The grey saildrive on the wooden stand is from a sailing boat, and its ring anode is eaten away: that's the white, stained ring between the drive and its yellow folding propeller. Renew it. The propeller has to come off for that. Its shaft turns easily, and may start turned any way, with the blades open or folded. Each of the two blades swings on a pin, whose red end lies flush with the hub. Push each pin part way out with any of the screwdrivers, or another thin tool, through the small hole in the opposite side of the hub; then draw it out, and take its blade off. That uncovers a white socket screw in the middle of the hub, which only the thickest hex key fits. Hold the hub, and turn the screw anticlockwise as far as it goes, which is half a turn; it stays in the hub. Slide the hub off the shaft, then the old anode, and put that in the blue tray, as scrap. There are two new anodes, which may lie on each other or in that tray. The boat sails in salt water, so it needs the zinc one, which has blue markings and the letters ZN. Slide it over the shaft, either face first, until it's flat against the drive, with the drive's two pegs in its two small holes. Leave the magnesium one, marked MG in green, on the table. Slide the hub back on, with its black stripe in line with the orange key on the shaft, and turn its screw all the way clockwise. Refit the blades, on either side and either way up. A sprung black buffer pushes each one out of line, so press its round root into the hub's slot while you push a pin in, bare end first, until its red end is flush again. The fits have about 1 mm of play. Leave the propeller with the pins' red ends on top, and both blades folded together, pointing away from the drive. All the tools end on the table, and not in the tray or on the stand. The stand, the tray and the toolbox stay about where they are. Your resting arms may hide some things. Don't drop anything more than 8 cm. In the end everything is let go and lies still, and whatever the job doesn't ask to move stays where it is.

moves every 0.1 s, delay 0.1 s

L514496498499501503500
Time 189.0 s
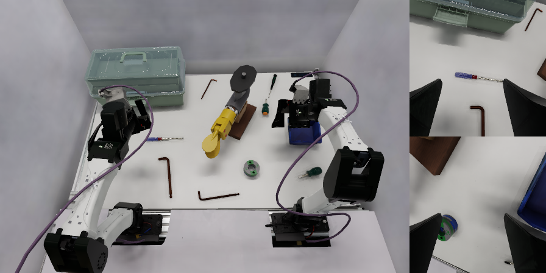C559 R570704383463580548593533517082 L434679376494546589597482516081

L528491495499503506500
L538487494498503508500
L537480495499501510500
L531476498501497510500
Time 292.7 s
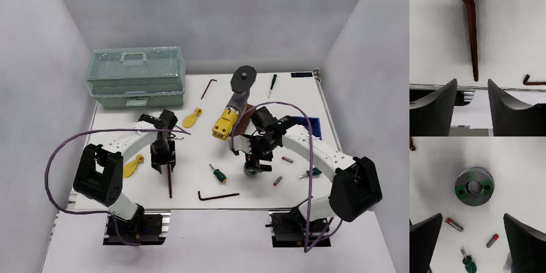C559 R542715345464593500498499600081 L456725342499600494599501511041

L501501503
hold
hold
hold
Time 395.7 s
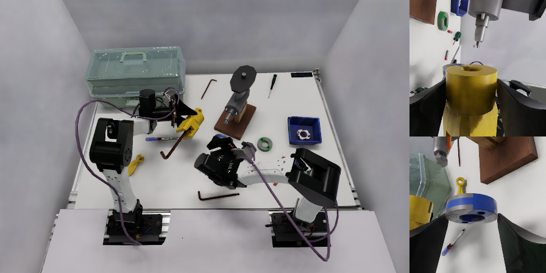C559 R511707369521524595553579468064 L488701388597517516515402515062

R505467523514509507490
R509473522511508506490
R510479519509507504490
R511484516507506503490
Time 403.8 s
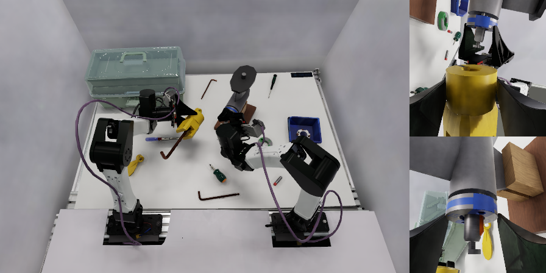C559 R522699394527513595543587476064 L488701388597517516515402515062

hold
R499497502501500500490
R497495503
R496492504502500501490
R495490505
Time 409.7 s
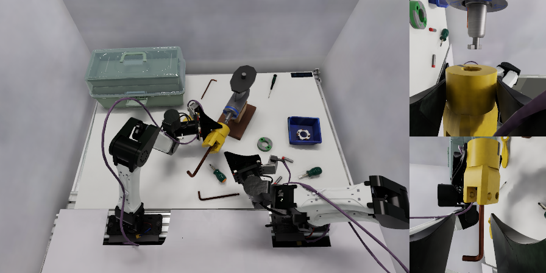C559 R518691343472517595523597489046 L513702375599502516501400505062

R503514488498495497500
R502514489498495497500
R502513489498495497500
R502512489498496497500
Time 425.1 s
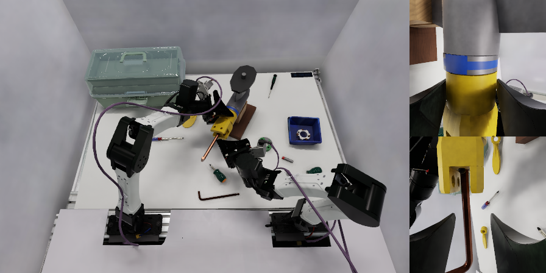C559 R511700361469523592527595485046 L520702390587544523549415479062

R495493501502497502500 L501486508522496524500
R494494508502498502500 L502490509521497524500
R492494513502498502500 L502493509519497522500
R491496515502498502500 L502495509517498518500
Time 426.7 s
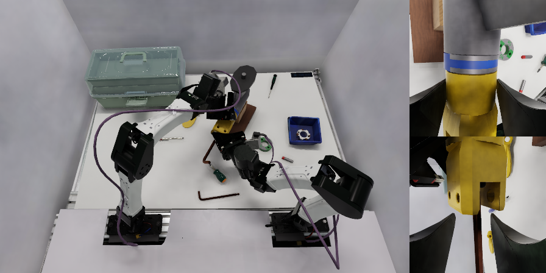C559 R507699369467520592524596487046 L519703391558572540581455463063

R501504500 L505493508504500497500
R501504500 L505493508504500497500
R501504499 L505493508504500497500
R502503499 L505493508504500497500
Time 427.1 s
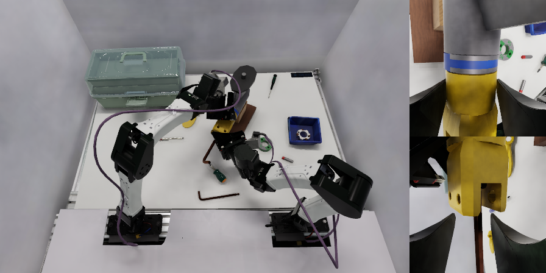C559 R507699369466520592524596488046 L519703391558572540581455463063

R502503499 L505493508504500497500
R502503499 L505493508504500497500
R502503499 L505493508504500497500
R501502499 L505493508504500497500
L505493508504500497500
L505493508504500497500
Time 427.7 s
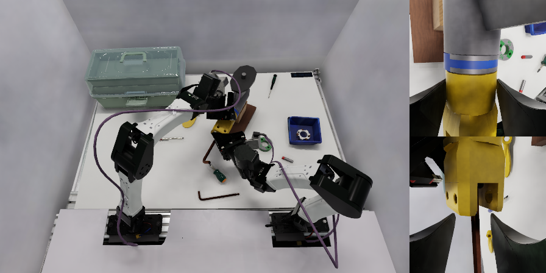C559 R507699369467521592525596487046 L519703391558572540581455463063

L505493508504500497500
R500500500499500499460 L505493508504500497500
R500500500499500499460 L505493508504499497500
R500500499499500499468 L505493508504500497500
R500498500500500500491 L505493508504500497500
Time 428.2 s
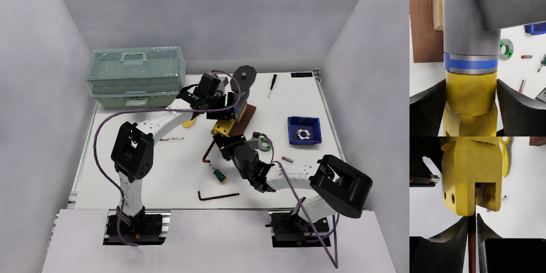C559 R507700369467521592526596487010 L519703391558572540581455463063

R500498500500500500492 L505493508504500497500
R500498500500500500491 L505493508504500497500
R500498500 L505493508504500497500
L505493508504500497500
R500498500 L505493508504500497500
L505493508504500497500
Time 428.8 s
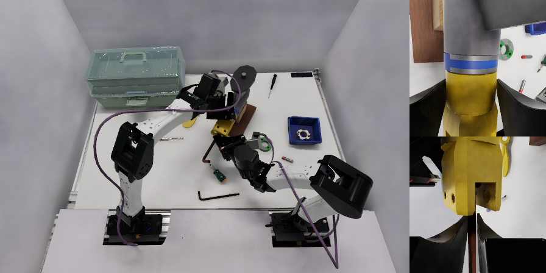C559 R507700368466522592526596487010 L519703391558572540581455463063

L505493508504500497500
L505493508504500497500
L505493508504500497500
L505493508504500497500
L505493508504500497500
L505493508504500497500
L505493508504500497500
L505493508504500497500
L505493508504500497500
L505493508504500497500
L505493508504500497500
L505493508504500497500
L505493508504500497500
L505493508504500497500
L505493508504500497500
L505493508504500497500
L505493508504500497500
L505493508504500497500
L505493508504500497500
L505493508504500497500
L505493508504500497500
L503490508504499495500
L501488507504499493500
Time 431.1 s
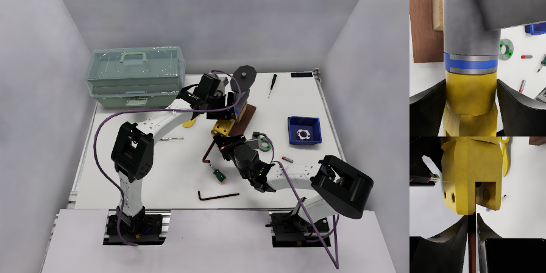C559 R507700368466522592526596487010 L519703391558572540581455463063

L499488508500499486500
L497489508496499479500
L497494508492499474500
L496500507490500473500
L496501507489499473500
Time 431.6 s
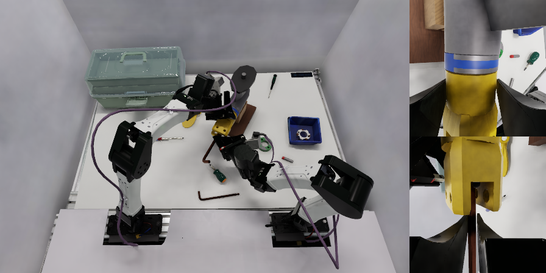C559 R507700368466522592526596487010 L519703390570564533572438468063

L495502506489499473500
L494502506488499473500
L493503505488499473500
L492503504487499474500
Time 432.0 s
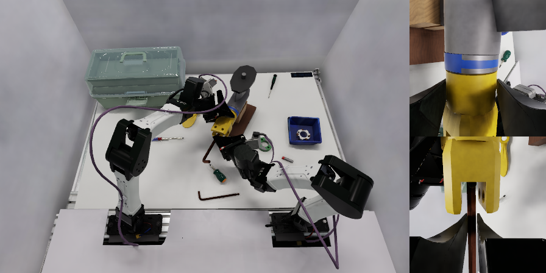C559 R507700368466522592527595487010 L520702390584548526554419477063

L492504503486499474500
L491504501485500475500
L491505500485500475500
L492505497484501475500
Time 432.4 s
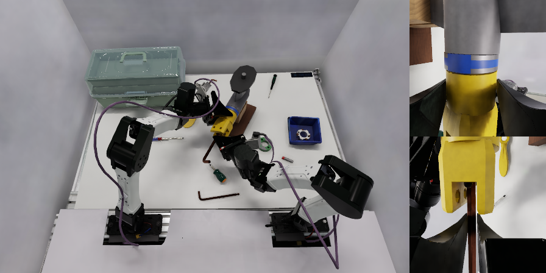C559 R507700368466522592527595487010 L520702390593529521532406488063

L493505495484502475500
L494505494484502476500
L494505494484502476500
L496500496485501475500
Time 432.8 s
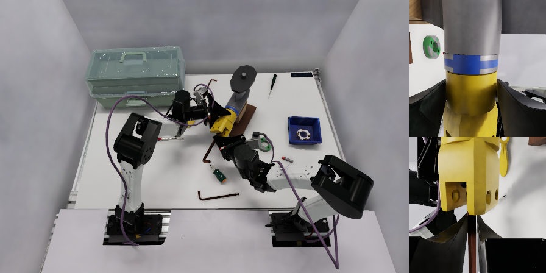C559 R507700368466522592527595487010 L520702390598508517508400500063

L499495499486500474500
L499498500489499482500
L499501500492499491500
L499502501495498497500
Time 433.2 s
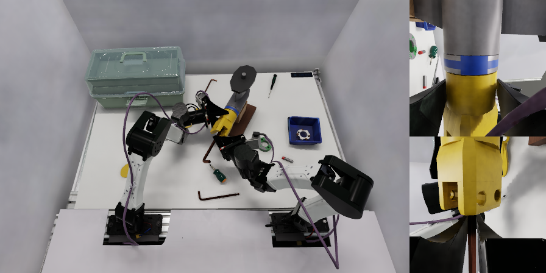C559 R507700368466522592527595487010 L521701390598490516488401510062

L499502501496498499500
L499503501497499500520
L499502501497499500520
L499503500497499500516
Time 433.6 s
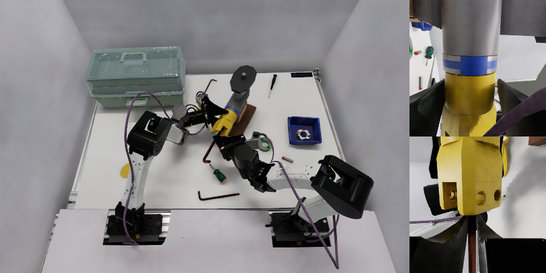C559 R507700368466522592527595487010 L521699391598487517486402510080

L499509498497500502500
L499512497497500503500
L499511497497500503500
L499511497497500503500
L499511497497501503500
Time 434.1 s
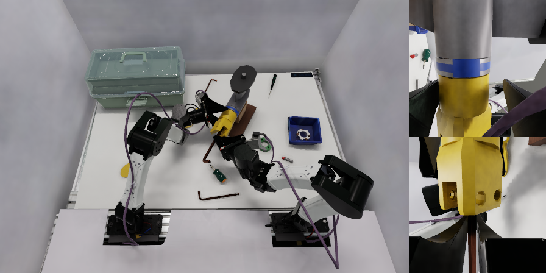C559 R507700368466522592527595487010 L520700391598487518485402511081

L500508498498501502500
L498505496499501503500
L496504493500501503500
L495503490505501508500
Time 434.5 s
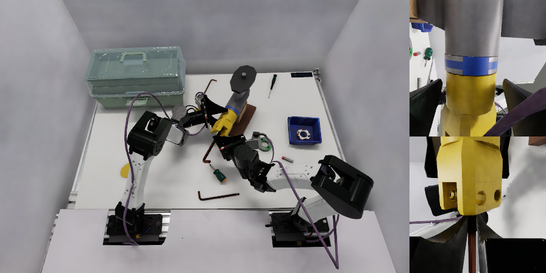C559 R507700368466522592527595487010 L520703390598491519488402515081

L495497489513501512500
L498492491518500517500
L502489493521500520500
L505487497522501521500
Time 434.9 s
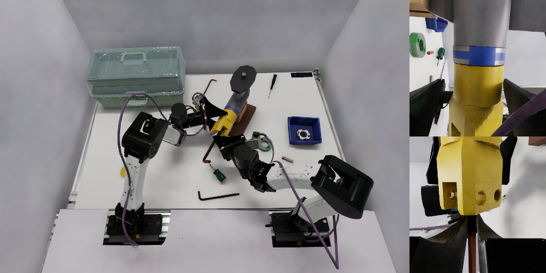C559 R507700368466522592527595487010 L519702389598501520501400503081

L506489499521501523500
L506495499518501525500
L507496498517502525500
L507496494516502526500
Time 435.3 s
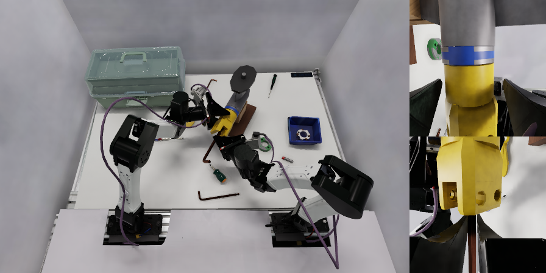C559 R507700368466522592527595487010 L519701389595520523523404487081

L506495493516502526500
L503495495516502526500
L501493496516501525500
L499492498516501525500
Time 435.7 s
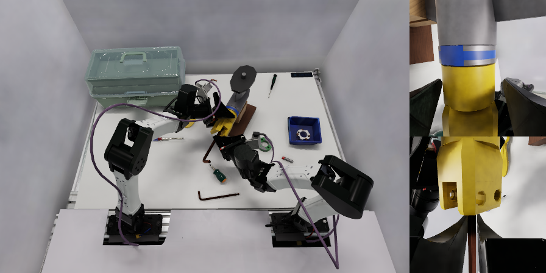C559 R507700368466522592526595487010 L520702388588540525546415475081

L499491498516501525500
L499492499516501525500
L499493500516501525500
L498495500516500525500
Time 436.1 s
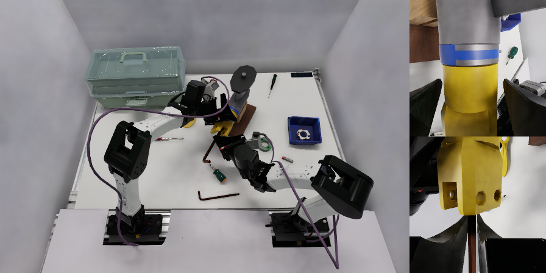C559 R507700368466522592526596487010 L520705387576558530565433465081

L498495501515500525500
L498492502516500525500
L498489503516500524500
L498490504516500524500
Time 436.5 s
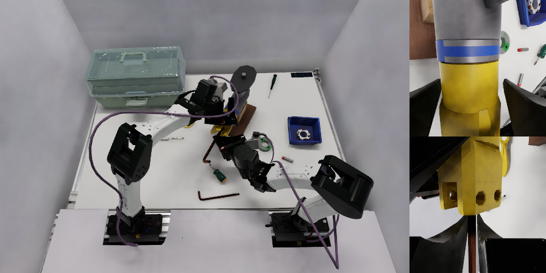C559 R507700368466522592526596487010 L520705387560570538579456457081

L497493504515500525500
L498495504515499525500
L499498504515499525500
L499500504514499525500
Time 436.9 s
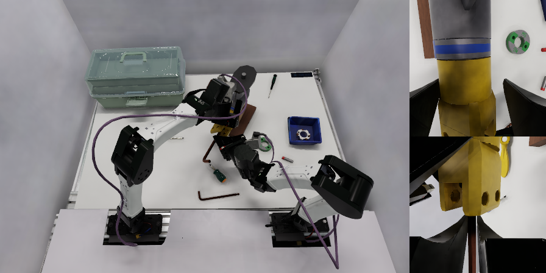C559 R508700369467522592526596487010 L519703387543576548586482452081

L498500504514499525500
L499498505514499525500
L499496505515499525500
L498495508511497517500
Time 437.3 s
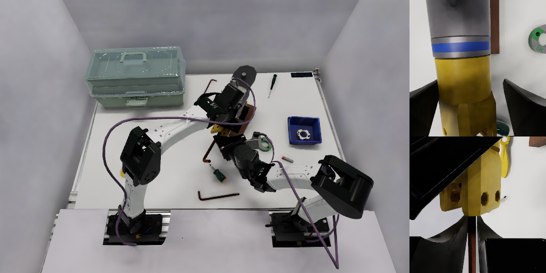C559 R508700369467522592526596487010 L518704386526578557587507450081

L497496510508496509500
L496497511504495502500
L499496510503496499500
L501496508502497499500
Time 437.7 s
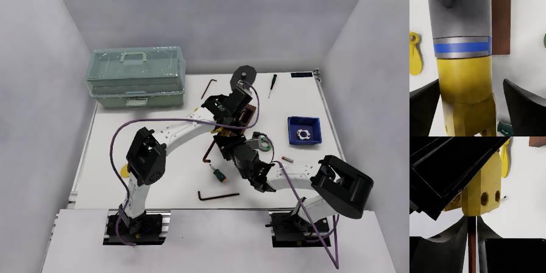C559 R508700369467522592526596487010 L517704387517577562586520452081

L502496507502497499500
L503497507502498499500
L503497506502498498500
L503497506
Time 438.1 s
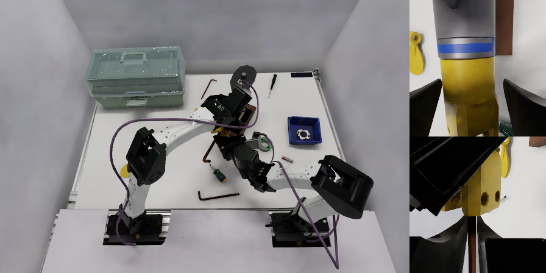C559 R508700369467522592526596487010 L517704388516576562586520453081

L504497506
L504497506
L503497504
L502498503
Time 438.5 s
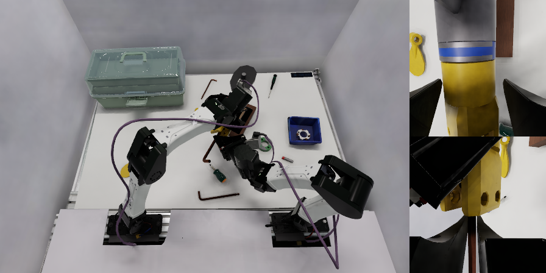C559 R508700369467522592526596487010 L517703389516576563586520454081

L502498501
L501498501
hold
hold
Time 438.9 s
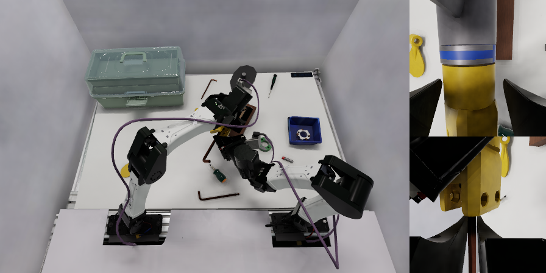C559 R508700368467522592526596487010 L518703389517575564587520454081

hold
hold
L500499499500500500476
L500499499500500500476
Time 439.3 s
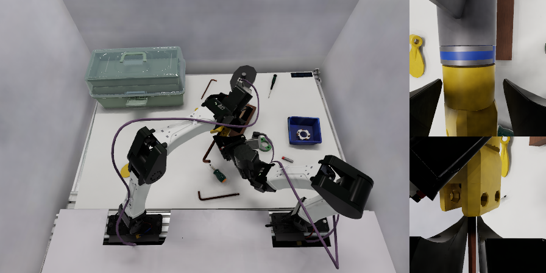C559 R508700368467522592526596487010 L518703389517575564587519454078

L500499499500500500483
L501500498499501500494
L501500498499501500494
L501500499499501500494
L501500499499501500504
hold
L500498498499500498500
L500498497498500495500
L500497497495500488500
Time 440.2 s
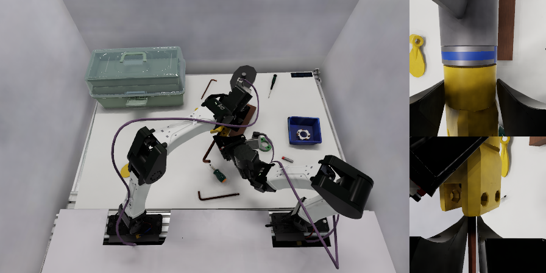C559 R508700368467522592526596487010 L518703389516575564587520455064

L501497496491501482500
L500496496489501477500
L501496495488501474500
L501495495488501473500
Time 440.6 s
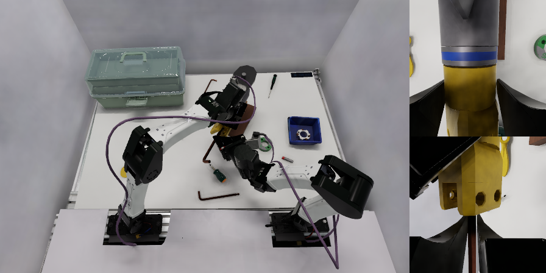C559 R507700368466522592526596487010 L518703389529577557589500454063

L501495495487502473500
L501494495487502473500
L501494494487502473500
L500493494487502473500
